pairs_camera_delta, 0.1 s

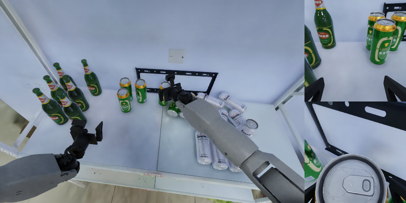R 78 -70 872, -35 -32 88, 92 -31 25, 89. L -276 100 698, 11 -61 78, 99 10 -6, 80. Base. Head 8 52. Camera 767, 0 -62 -79

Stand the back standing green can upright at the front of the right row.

R: grip=-2 | L: rotation rx=+0.1 ry=+0.1 rz=+0.1 grip=+1 | base forward=+0 left=+0 turn_left=+0.0
